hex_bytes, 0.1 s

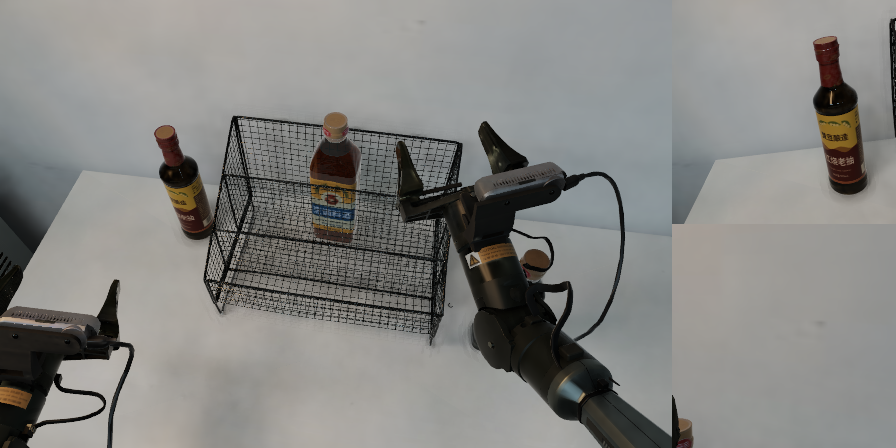R 125 420 421, -25 -24 94, 97 -6 24, 95. L -312 516 289, 1 15 99, 97 24 -4, 100. Camera 781, 0 81 59, 100 0 0

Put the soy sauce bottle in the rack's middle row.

81687B77280D7FE7FA0A585D7F18A87CD82F7FE000
